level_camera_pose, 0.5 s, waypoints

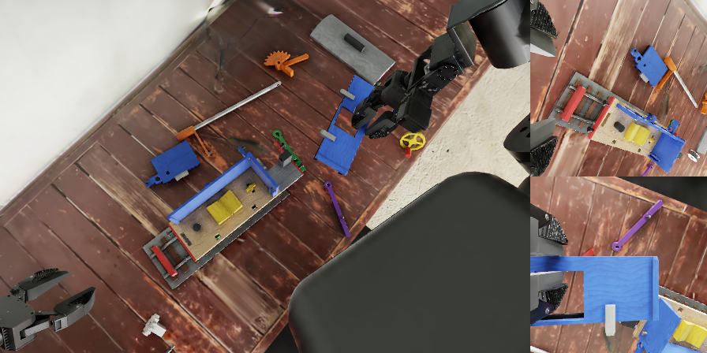R 232 751 328, -36 92 -16, -86 -26 44, 18. L -382 746 -16, 44 74 50, 88 -26 -39, 70. Camera 953, 0 96 27, 100 0 0
R558688332464592484414474544018 L405686246544574550588474461070

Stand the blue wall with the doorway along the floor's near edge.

R540674329452587486422466552000
